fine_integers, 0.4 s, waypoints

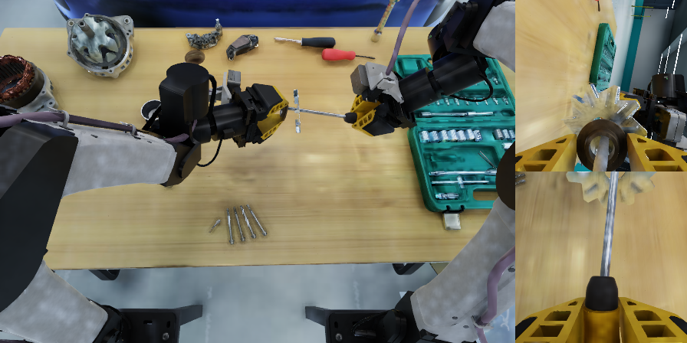R 369 -196 98, -1 66 -75, 100 3 1, 22. L 374 -45 116, 40 -88 -25, 22 -17 96, 35. Camera 64 -3 550, 40 -1 -92, 0 -100 1
36930,-19578,9767,-17693,-18346,-6775,2164,37448,-4537,11558,17572,5014,2071,3541

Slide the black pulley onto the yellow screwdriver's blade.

36930,-19578,9767,-17752,-18245,-6781,0,38049,-4735,11158,17763,5591,2820,8161
